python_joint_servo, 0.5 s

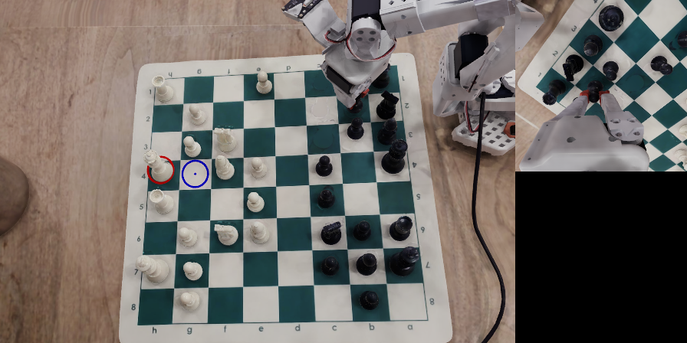R joints 7 -25 48 67 50, 137 -16 44, -1 -2 -100, 76 65 -2, 11. Camera 201 262 558, 8 -35 -93, -100 3 -10
arm.servo_j([0.115, -0.430, 0.843, 1.166, 0.880])
arm.gripper.move(0.011)

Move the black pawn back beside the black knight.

arm.servo_j([0.140, -0.431, 0.931, 1.061, 0.883])
arm.gripper.move(0.025)
